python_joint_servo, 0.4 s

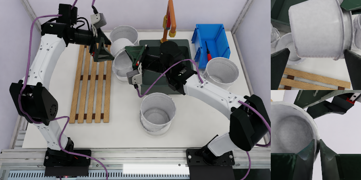R joints 38 86 62 18 -31 -89, 344 40 322, 35 93 -10, 10 6 99, 7. L joints -9 103 104 -55 61 41, 372 109 294, 15 -91 -39, -97 -22 14, 87. Camera -171 1 943, 48 1 -88, 0 -100 -1
right.servo_j([0.671, 1.503, 1.085, 0.308, -0.541, -1.546])
right.gripper.move(0.007)
left.servo_j([-0.158, 1.793, 1.819, -0.962, 1.067, 0.713])
left.gripper.move(0.087)

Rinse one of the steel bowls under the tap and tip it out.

right.servo_j([0.672, 1.499, 1.079, 0.319, -0.543, -1.548])
right.gripper.move(0.000)
left.servo_j([-0.176, 1.791, 1.794, -0.924, 1.044, 0.671])
